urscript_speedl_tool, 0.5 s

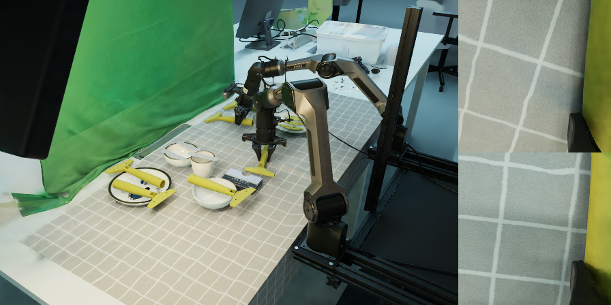R 40 726 1459, -27 96 12, 40 0 91, 27. L 118 727 1180, 4 99 11, 96 0 -27, 24. Camera 746, 0 52 86, 100 0 0

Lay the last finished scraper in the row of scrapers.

speedl(in_tool([0.004, 0.000, 0.000, 0.00, 0.02, 0.01]), a=5) # right
rq_move(132) # right
speedl(in_tool([0.001, 0.002, 0.000, 0.00, 0.00, 0.01]), a=5) # left
rq_move(132) # left
